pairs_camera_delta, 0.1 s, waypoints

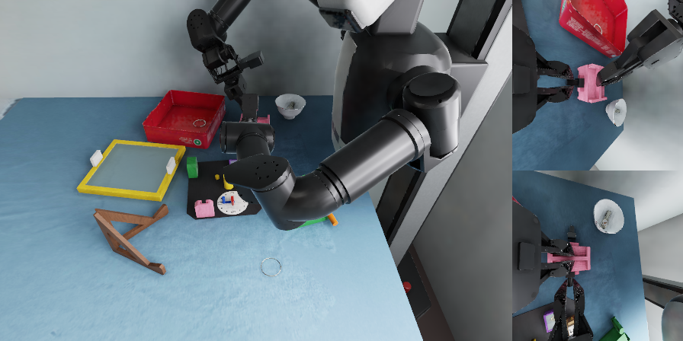R -5 -186 1143, 46 67 58, -8 68 -73, 10. L -12 -106 1114, 5 -8 99, 100 5 -5, 14. Camera 724, 0 -73 -68

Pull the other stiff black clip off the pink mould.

R: position x=+0 y=+0 z=+0 rotation rx=+0.3 ry=-0.4 rz=+0.3 grip=-10 | L: position x=+0 y=+0 z=+0 rotation rx=+0.4 ry=+0.4 rz=+0.0 grip=-14
